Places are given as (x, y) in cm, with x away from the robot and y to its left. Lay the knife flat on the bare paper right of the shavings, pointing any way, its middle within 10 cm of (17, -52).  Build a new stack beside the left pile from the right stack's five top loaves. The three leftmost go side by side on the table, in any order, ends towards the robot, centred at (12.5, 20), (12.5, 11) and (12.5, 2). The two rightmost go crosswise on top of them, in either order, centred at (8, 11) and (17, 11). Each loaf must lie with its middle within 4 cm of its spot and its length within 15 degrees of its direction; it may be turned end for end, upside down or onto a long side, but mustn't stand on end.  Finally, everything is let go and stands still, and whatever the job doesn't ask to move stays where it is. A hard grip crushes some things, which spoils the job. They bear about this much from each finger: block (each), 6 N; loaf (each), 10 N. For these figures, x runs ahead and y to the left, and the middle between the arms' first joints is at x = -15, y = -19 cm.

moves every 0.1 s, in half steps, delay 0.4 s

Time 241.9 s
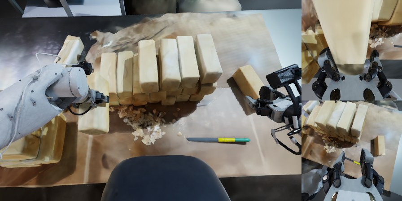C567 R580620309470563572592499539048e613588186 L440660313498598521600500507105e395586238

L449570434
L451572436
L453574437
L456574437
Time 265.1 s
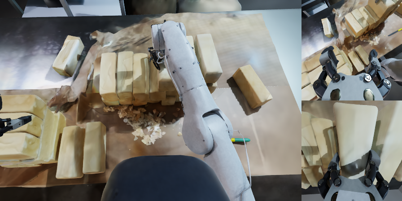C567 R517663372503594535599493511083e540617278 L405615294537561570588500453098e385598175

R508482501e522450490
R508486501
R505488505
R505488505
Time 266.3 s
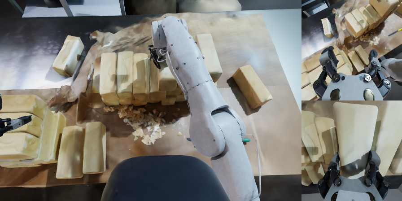C567 R517657371503593536599493511083e544607276 L405615294537561570588500453098e385598175

hold
R493500481
R488500463500496502500
R482492442499492504500
R481490434501494506500
R473492412499492506500
R469492399499488506500
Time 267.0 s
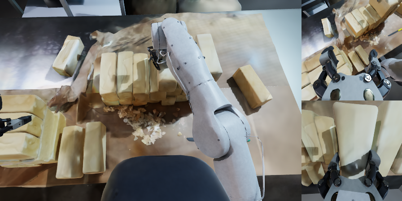C567 R516658367502593535599494512083e547601273 L405615294537561570588500453098e385598175

R465492390499486508500e563442454
R466490386499488508500e568456459
R460492383498486510500
R460492383499486508500
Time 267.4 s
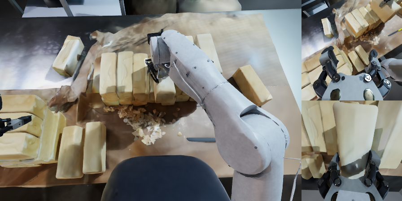C567 R511658351495594535598498518083e556586265 L405615294537561570588500453098e385598175

R459500389499488508500
R452508392499490508500e532488481
R443526400499494506500e509500497
R431540410497494504500
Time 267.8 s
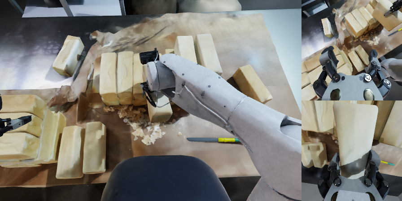C567 R504657327487594533597504525083e567577257 L405615294537561570588500453098e385598175

R426558426498498502500
R422568435
R422574439498502500500e416512513
R419576441498502500500e402512503
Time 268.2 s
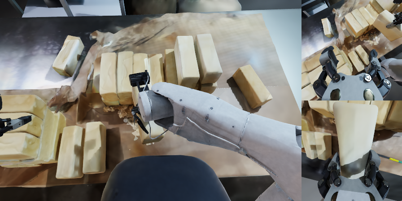C567 R492661308481593532595509529083e568576254 L405615294537561570588500453098e385598175

R422576449500504498500
R423574452
R433574453500504500500
R442572459
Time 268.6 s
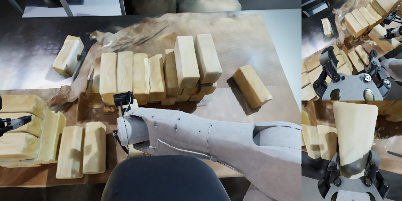C567 R476676295481593531596511526083e555579258 L405615294537561570588500453098e385598175

R457568470500504500500
R466566476
R477560484500504500500
R480554484498504500500
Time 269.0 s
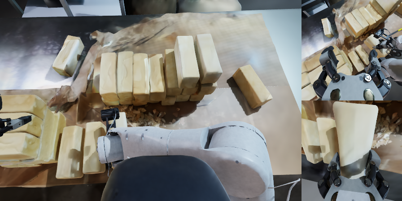C567 R463690287482593533597511523083e539585259 L405615294537561570588500453098e385598175

R482544489e481546525
R481538491500502500500e487548528
R485522491e498536524 Le500498502
R485518491
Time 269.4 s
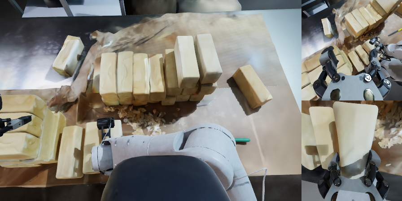C567 R457702283483593533598511519083e530593261 L405615294537561570588500453098e385598175

R489510496e501526516 Le500498502
R486514498
R483518495
R489512496e496524511 Le500498502
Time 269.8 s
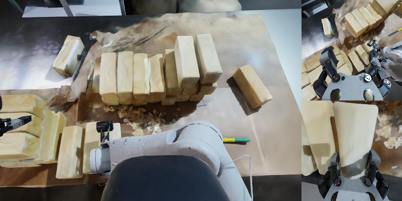C567 R455707282484593533598511518083e527600265 L405615294537561570588500453098e385598175

R489512496
R491508496
R492502497
R496500497
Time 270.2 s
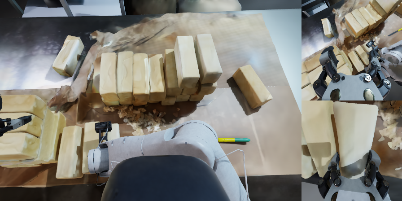C567 R453710282484593533598510518083e527604266 L405615294537561570588500453098e385598175

R496500497
R496500497
R496500497
R496500497
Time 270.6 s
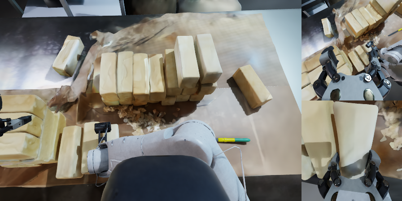C567 R452711282484593533598511518083e526606267 L405615294537561570588500453098e385598175

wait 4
R500500500500500500514
R500498500500500500509
hold
R502498502
R506476503
R510456502500496498500
R519424507500494500500
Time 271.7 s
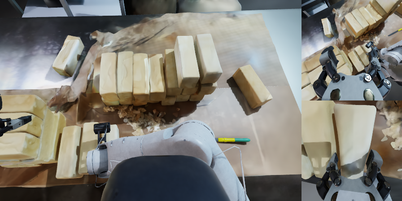C567 R451711281483593533598511519092e527605267 L405615294537561570588500453098e385598175

R528400513500492500500
R548388537502492500500
R566388552502492500500e587418477
R583402572e583422468
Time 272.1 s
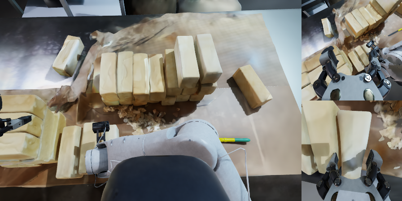C567 R453702282483593532597511521092e532600267 L405615294537561570588500453098e385598175

R592412588505502497500
R597426595507506493500
R595432594505508495500
R594434596505508497500e542460461
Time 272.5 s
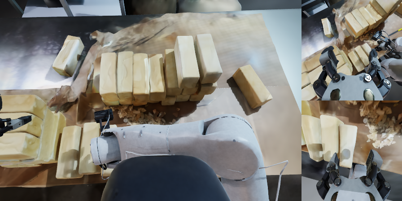C567 R464681291480593531595511528092e546588264 L405615294537561570588500453098e385598175

R596432599507510497500e532462457
R600430599507510493500
R596430599505508495500
R596434597505508495500
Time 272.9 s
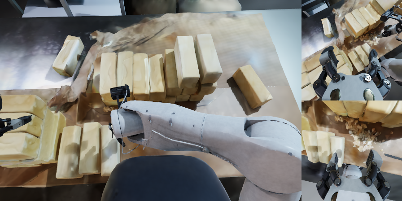C567 R482667310483593534596508526092e559579259 L405615294537561570588500453098e385598175

R596436597505510495500
R600450599505510497500
R603464604507510497500
R606492602503510496500e525536541
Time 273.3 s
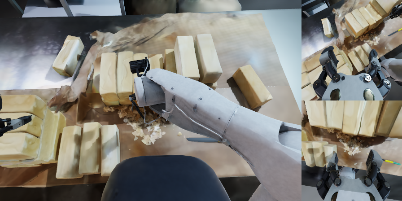C567 R501653329489592539597502522092e564576255 L405615294537561570588500453098e385598175

R604508602503508496500e523546551
R592520590500508498500
R582522578501508496500
R566520561500506498500
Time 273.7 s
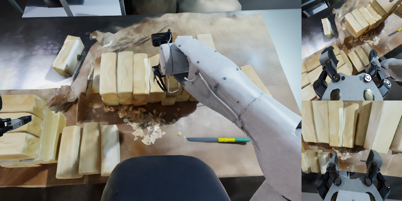C567 R521644350494590544598497518092e567579258 L405615294537561570588500453098e385598175

R554518548500506498500
R532512526
R513508508
R502506498
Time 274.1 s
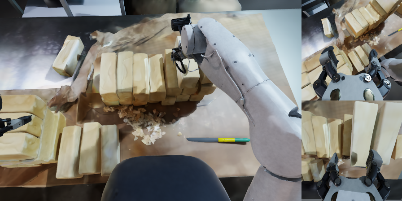C567 R537647367498589545599495514092e569586266 L405615294537561570588500453098e385598175

R500504498
R501504496
R501504496
R502504498
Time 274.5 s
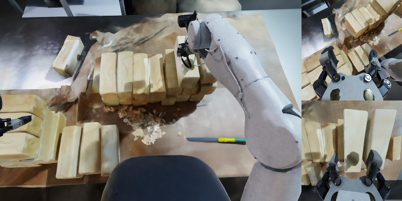C567 R541648371499589546599495512092e569589269 L405615294537561570588500453098e385598175

hold
hold
hold
hold
R502510513
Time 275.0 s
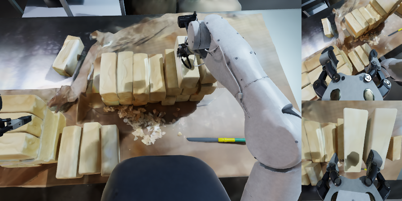C567 R541649370499589545599495512092e569590269 L405615294537561570588500453098e385598175

R501518527
R501526531
R501528529500498502500
R503532519
R501534508
R499530506
R501528504
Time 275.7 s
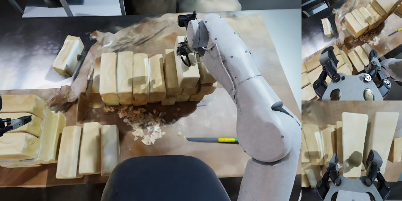C567 R542654376498589545599496513092e567595273 L405615294537561570588500453098e385598175

R503524505
R503522505
R501514504
R502506502
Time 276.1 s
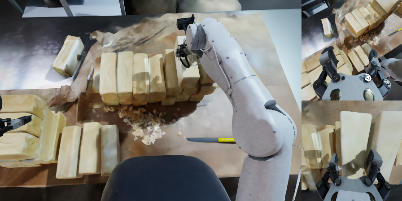C567 R541659377498589545599496513092e567598274 L405615294537561570588500453098e385598175

hold
hold
R502498502500500498495
R502498502500500498495
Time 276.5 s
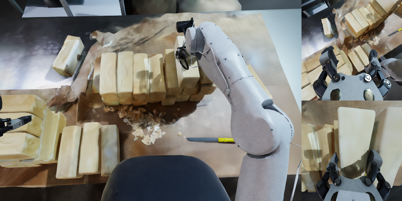C567 R541662378498589545599496513092e567599275 L405615294537561570588500453098e385598175

R498500500500500500493
R498500498500500500493
R500500500500500500493
R500500500500500500493
R500500500500500500493
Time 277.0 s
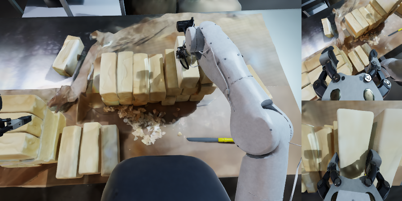C567 R542662378498589545599496513086e567599275 L405615294537561570588500453098e385598175

R500500500500500500493
R500500500500500500493
R500500500500500500495
R500500500500500500506
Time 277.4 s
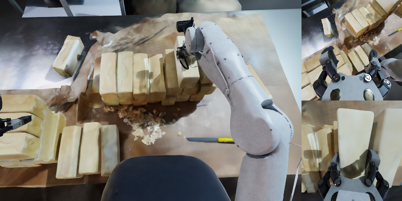C567 R542662378498589545599496513081e567599275 L405615294537561570588500453098e385598175

hold
hold
hold
hold
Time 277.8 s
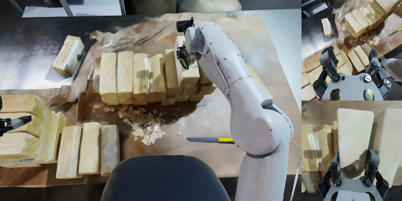C567 R542662378498589545599496513079e567599275 L405615294537561570588500453098e385598175

R500496500
R500492500
R499484496
R499474494
R499466492
R500464488
R501476492
R502486500
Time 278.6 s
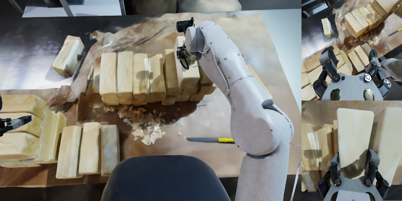C567 R542660377498590544599495513079e567598275 L405615294537561570588500453098e385598175

R502492502
R502492502
R502492502
R502492502
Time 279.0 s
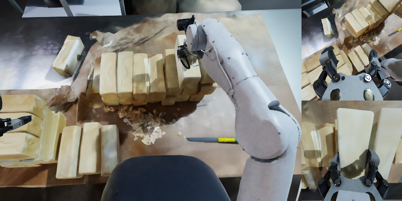C567 R542657375498590545599495513079e567595273 L405615294537561570588500453098e385598175

R500492502
R500494502
hold
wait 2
R491500484500494500500
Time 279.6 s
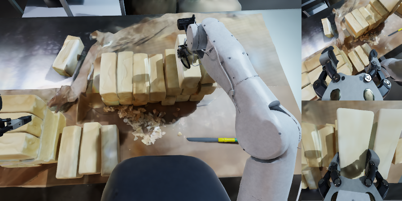C567 R542656375498589545599495513079e568595273 L405615294537561570588500453098e385598175

R482500466500490500500
R471498448500484500500
R466498439500480500500
R457498421500476500500
R452498408500472500500
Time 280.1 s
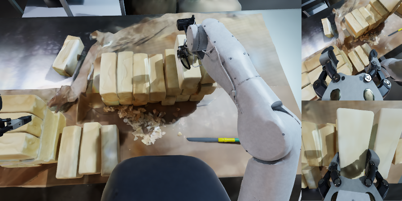C567 R540656372497589545599496516079e570592270 L405615294537561570588500453098e385598175

R443496398500468500500
R443496396500466498500e548476460
R442496394500466498500e547486466
R440498394500468502500
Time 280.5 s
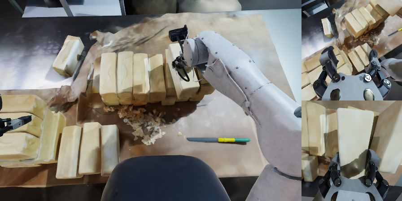C567 R532656357489589544595496532079e576585263 L405615294537561570588500453098e385598175

R440498396500468500500
R442498396500466500500
R433502400500466500500
R428508406502466500500e507500497
